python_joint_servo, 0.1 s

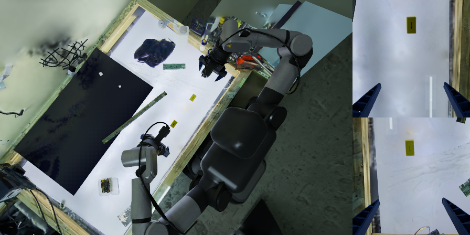R joints 46 -115 -63 -114 54 -78 30, 301 -278 130, 0 30 -95, 100 0 0, 101. L joints 43 131 63 -120 -48 -65 -44, 298 177 130, 0 -29 -96, -100 0 0, 100. Camera 225 126 1114, 8 -11 -99, -81 -59 0
right.servo_j([0.798, -2.002, -1.098, -1.982, 0.935, -1.355, 0.522])
right.gripper.move(0.101)
left.servo_j([0.752, 2.283, 1.106, -2.090, -0.841, -1.136, -0.769])
left.gripper.move(0.100)

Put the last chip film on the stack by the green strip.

finish()
